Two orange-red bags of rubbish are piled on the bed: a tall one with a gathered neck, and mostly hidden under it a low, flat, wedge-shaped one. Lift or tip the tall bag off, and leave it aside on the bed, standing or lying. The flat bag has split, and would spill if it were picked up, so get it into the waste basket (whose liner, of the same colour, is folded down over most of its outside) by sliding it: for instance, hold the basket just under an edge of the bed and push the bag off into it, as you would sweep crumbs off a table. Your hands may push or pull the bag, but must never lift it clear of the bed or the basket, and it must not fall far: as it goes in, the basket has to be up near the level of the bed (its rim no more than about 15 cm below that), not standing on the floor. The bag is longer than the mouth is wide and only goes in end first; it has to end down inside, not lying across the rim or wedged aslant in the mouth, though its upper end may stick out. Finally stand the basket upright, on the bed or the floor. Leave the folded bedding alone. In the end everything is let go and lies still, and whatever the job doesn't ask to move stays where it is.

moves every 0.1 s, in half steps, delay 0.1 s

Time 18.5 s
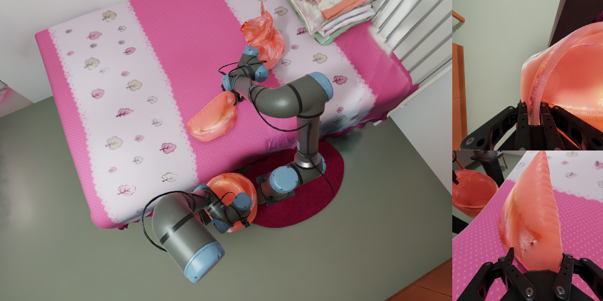C572 R505811427463581454422500563088 L524835264500598478452519586019

R444502485499470502500
R462502488500478500500
R483502493500490500500
R492502498
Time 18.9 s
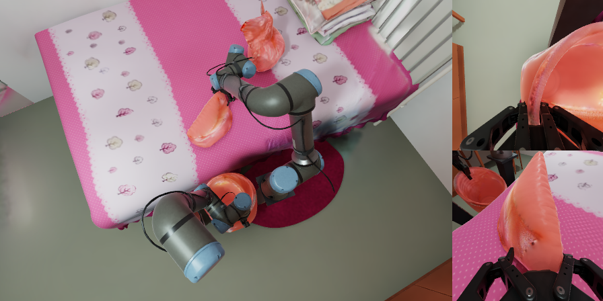C572 R495811425472581448412500548088 L524835264500598478452519586019

hold
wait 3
R497502491
R494502479
R487502454
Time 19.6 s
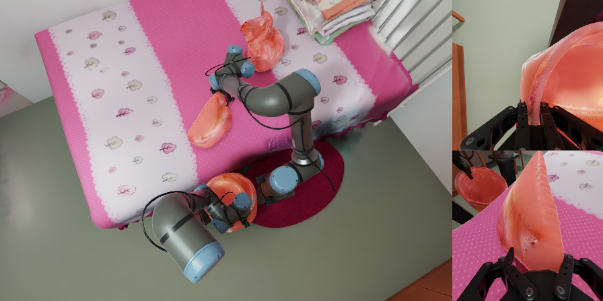C572 R494811424472581448412500547088 L524835264500598478452519586019

R483500438
R479502425
R480502423
R470502436500488500500
